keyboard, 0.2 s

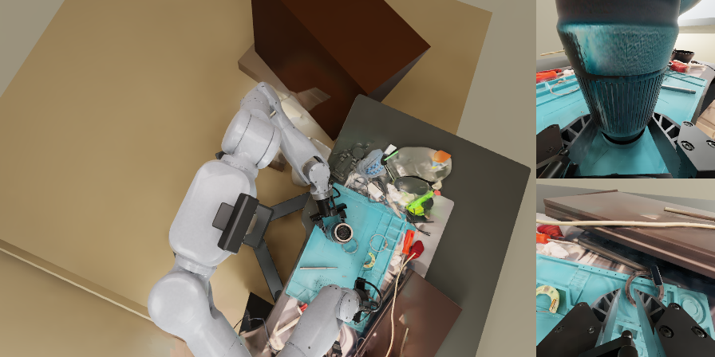R 364 1012 -253, 65 75 -15, -21 -1 -98, 18. L 254 1017 -18, 35 38 -86, -93 -1 -38, 59. Camera 1039, 0 98 19, 100 0 0

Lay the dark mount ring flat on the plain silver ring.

R> d1 f3 s1 L> x14
